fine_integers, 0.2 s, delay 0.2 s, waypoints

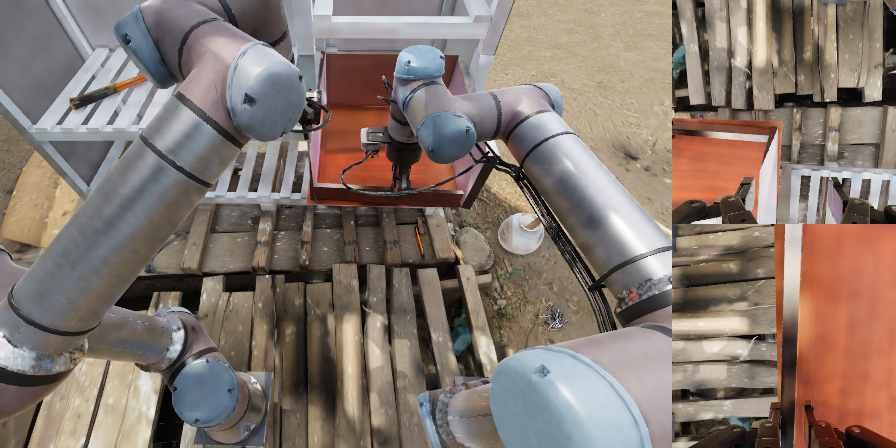R 415 -75 461, -1 0 -100, 100 0 -1, 20. L 400 151 643, 21 -1 -98, -1 100 -2, 63. Camera -109 36 1076, 57 4 -82, 3 -100 -3
41541,-7451,46109,-22170,-22198,92,1960,39951,15143,64316,-128,29298,-224,6264

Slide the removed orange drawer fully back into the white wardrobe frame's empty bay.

52537,-7151,46109,-22246,-22216,48,31,37722,23485,67916,-2,28011,8,6907
